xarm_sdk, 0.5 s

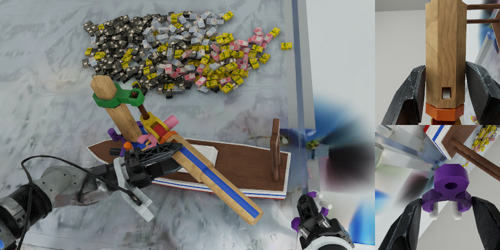R 241 -239 106, 83 15 -54, 39 56 74, 47. L 310 -19 159, 39 -92 1, 4 0 -100, 36. Camera 0 -198 717, 53 25 -81, 14 -97 -21
right.set_servo_cartesian([240.6, -239.5, 105.8, 126.4, 23.7, 116.7])
right.set_gripper_position(490)
left.set_servo_cartesian([309.8, -18.6, 159.3, -89.4, 2.0, -157.1])
left.set_gripper_position(372)

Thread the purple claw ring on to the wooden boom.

right.set_servo_cartesian([208.2, -214.3, 133.0, 103.4, 11.7, 110.8])
right.set_gripper_position(43)
left.set_servo_cartesian([314.7, -16.6, 161.4, -89.1, 2.2, -156.1])
left.set_gripper_position(0)
